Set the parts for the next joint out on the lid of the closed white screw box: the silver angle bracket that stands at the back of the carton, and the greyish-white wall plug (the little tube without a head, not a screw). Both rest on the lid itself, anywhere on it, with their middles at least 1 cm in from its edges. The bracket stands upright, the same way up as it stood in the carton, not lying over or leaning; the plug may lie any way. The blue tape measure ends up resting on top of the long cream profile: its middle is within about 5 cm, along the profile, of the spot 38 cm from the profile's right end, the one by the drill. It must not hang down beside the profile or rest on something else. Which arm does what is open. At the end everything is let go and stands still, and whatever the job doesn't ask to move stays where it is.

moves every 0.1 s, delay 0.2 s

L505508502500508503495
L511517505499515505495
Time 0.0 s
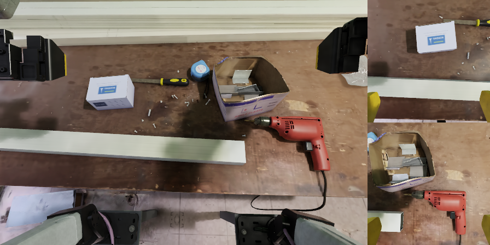C566 R568559305501586550600499499094 L430562306499588547600502498094

L515524506499522507492
L517523507500525509495
L517520508502527509492
L517518509503528509494
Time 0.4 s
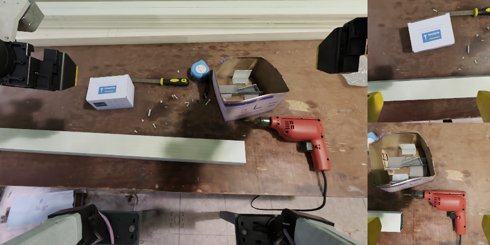C566 R568559305501586550600499499094 L433569307502590543599505485087

L517518509503528509492
L518519509503528509494
L519520510503529509492
L518521510502528509494
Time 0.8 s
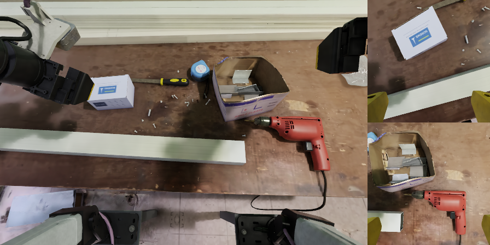C566 R568559305501586550600499499094 L438578309505591541591512460077

L518521510502528509492
L518523510501528508494
L517526510500528509492
L517527510499528509494
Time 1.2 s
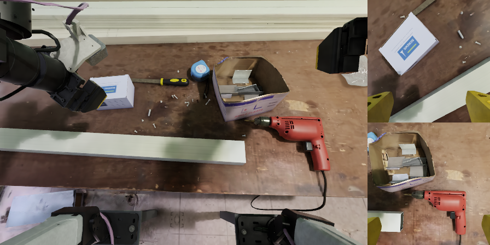C566 R568559305501586550600499499094 L444585311509591540575520437067

L518526510499529509492
L517526510500529509494
L517527509500528509492
L517527508499528509494
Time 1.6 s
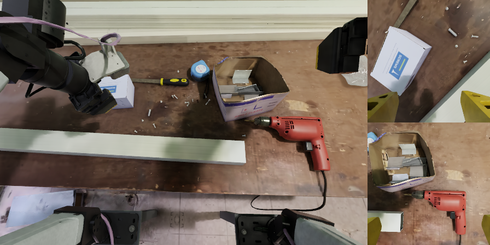C566 R568559305501586550600499499094 L449593313511593535554524419057

L517528509499528509492
L516529509499528509494
L515531507499528510492
L515530507499528510494
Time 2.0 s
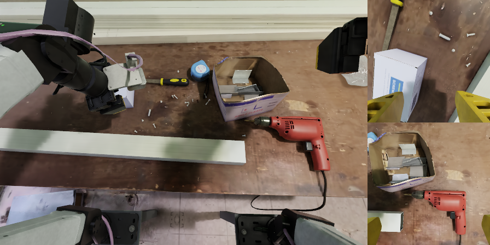C566 R568559305501586550600499499094 L455602316513594530528526408047

L515531507498526510492
L515531507497525509495
L515535506493517507500
L515537505490511506500
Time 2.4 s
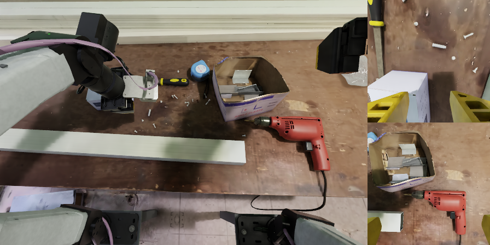C566 R568559305501586550600499499094 L460611318512596526500526403037

L513532504489505504500
L512523506492503503500
L507509506496501502500
L503501504
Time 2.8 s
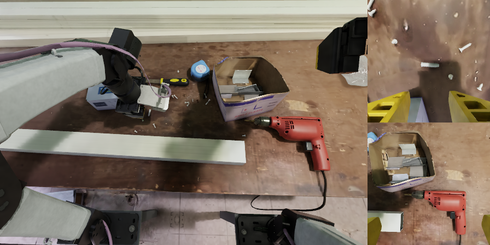C566 R568559305501586550600499499094 L465623319510599514487515402036

L501498501
hold
hold
hold
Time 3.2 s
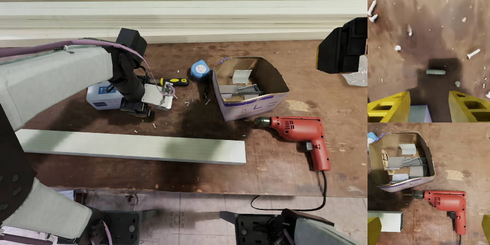C566 R568559305501586550600499499094 L466625321509599513486515402036

L500500498
L499501496
L499502496
L499501497
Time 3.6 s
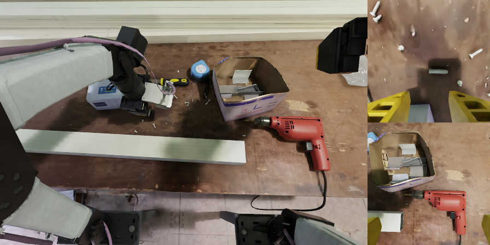C566 R568559305501586550600499499094 L466624322509599513486515402036

hold
hold
hold
hold
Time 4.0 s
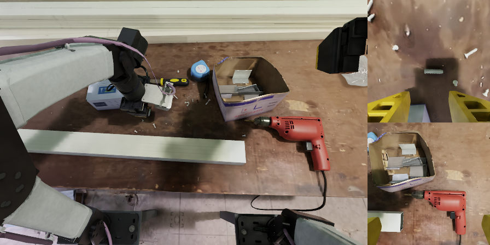C566 R568559305501586550600499499094 L466625321508599511486512402036

L501510501497500500500
L501518502494499501500
L501523501493499502500
L500521499493499501500
L500515499495500501500
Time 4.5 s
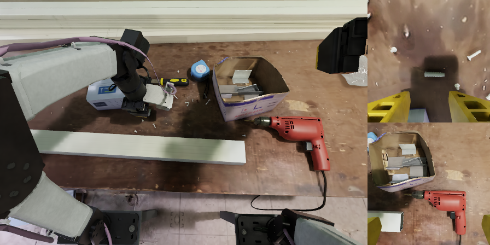C566 R568559305501586550600499499094 L466628321507599508487509401036

L500508500497500500500
L500507500497500500500
L500508499497500500500
L500509498496500501500
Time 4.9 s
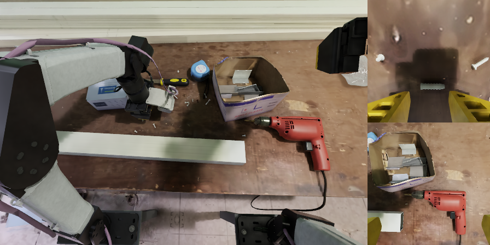C566 R568559305501586550600499499094 L466633321506600503487503401036

L500508497497500501500
L500507497497500500500
L500506498
L499506498
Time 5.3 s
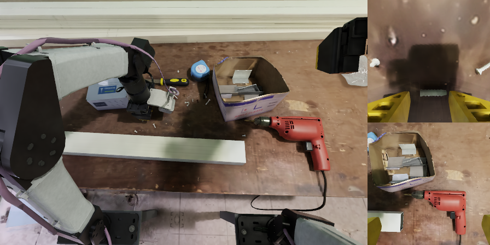C566 R568559305501586550600499499094 L466635322505600500487501401036

L500505498
L500504499
L500504499
L500504499499500500495
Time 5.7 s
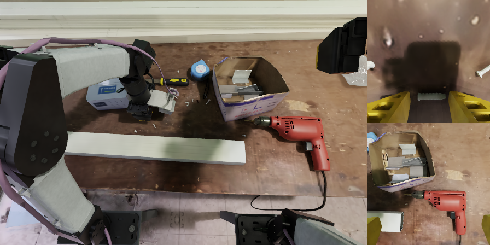C566 R568559305501586550600499499094 L466637321505600499487499401036

L500503499499500500495
L500503499499500500492
L500502499500500500492
L500502499499500500492
L500502499499500500492
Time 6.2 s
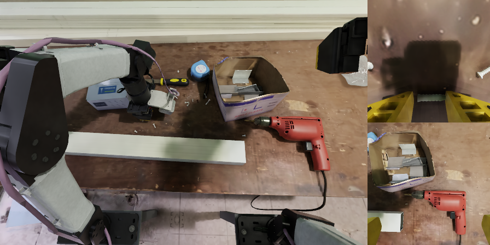C566 R568559305501586550600499499094 L466637321505600498487499401028

L500502499499500500492
L500502499499500500495
L500502499499500500495
L500502499500500500506
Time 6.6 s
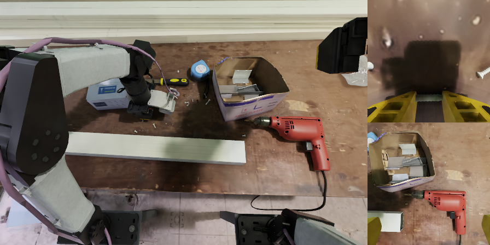C566 R568559305501586550600499499094 L466637321505600498487499401023

hold
L500502499
L500502499
L500502499
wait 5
L500502499
L500502499
L500501499
L500487499504500498500
L500473499508500497500
L499456501513500496500
L499440503517500495500
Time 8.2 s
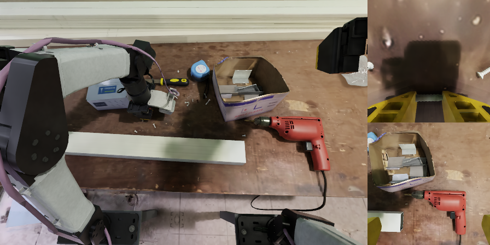C566 R568559305501586550600499499094 L466637321505600499487500401023

L496431508515498494500
L493432507510496495500
L481439507503493495500
L471441509500490494500
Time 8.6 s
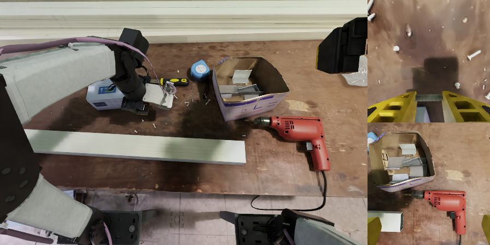C566 R568559305501586550600499499094 L466624322508599512488513402023

L456451510499490493500
L447461511499491494500
L444476510498494494500
L446486511497497494500
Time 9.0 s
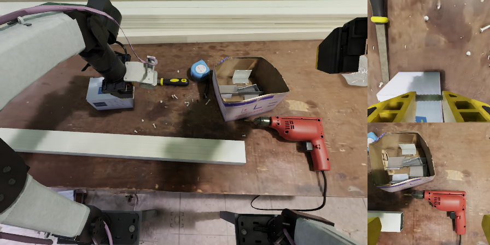C566 R568559305501586550600499499094 L455610328511598516501515401023

L452492512497499494500
L456492512499500495500
L466493509499500495500
L474495507498500495500
